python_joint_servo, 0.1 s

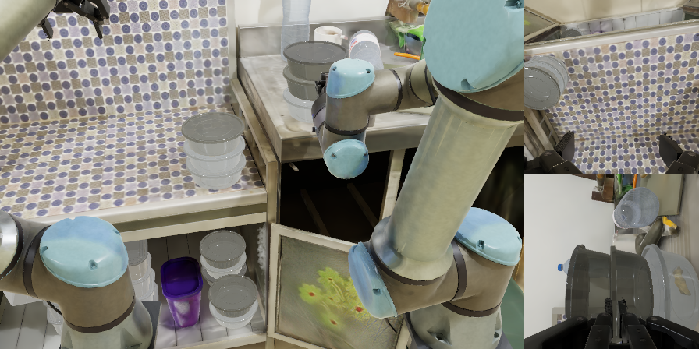R joints 104 -103 136 -34 104 -270, 460 -119 796, 100 0 -1, -1 -1 -100, 8. L joints 73 -127 111 -102 -83 -16, 368 369 953, 47 -1 -88, -2 100 -2, 88. Camera -562 66 1242, 83 -4 -55, -5 -100 0
right.servo_j([1.817, -1.797, 2.381, -0.593, 1.814, -4.707])
right.gripper.move(0.008)
left.servo_j([1.281, -2.217, 1.945, -1.788, -1.447, -0.273])
left.gripper.move(0.088)

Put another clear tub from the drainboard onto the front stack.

right.servo_j([1.817, -1.811, 2.370, -0.570, 1.814, -4.707])
right.gripper.move(0.000)
